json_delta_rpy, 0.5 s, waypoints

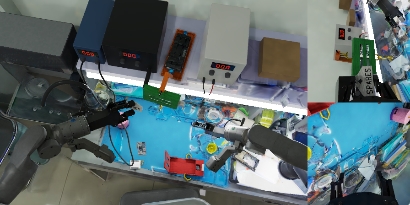R 388 -164 194, 41 49 -77, 29 73 61, 64. L 410 88 412, 37 -90 -22, -32 10 -94, 36. Camera 127 42 1163, 37 -3 -93, -8 -100 0

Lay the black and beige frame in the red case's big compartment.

{"right": {"position": {"x": -19.3, "y": -58.6, "z": -21.7}, "rotation": {"roll": -3.2, "pitch": 19.7, "yaw": -30.1}, "grip": 0.89}, "left": {"position": {"x": 7.5, "y": -32.9, "z": 51.3}, "rotation": {"roll": -3.0, "pitch": -10.2, "yaw": -1.6}, "grip": 0.36}}
